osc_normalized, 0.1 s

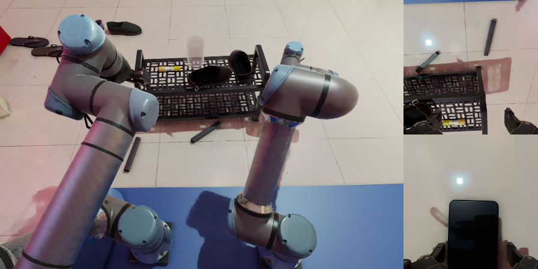R 717 -305 27, 0 -1 -100, -99 -10 0, 87. L 376 291 435, 48 0 -88, -2 100 -1, 87. Camera -177 37 985, 56 3 -83, 5 -100 0

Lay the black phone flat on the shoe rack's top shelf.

[0.002, 0.000, -0.007, 0.000, 0.000, 0.000, -1.00, 0.000, 0.000, 0.000, 0.000, 0.000, 0.000, -1.00]
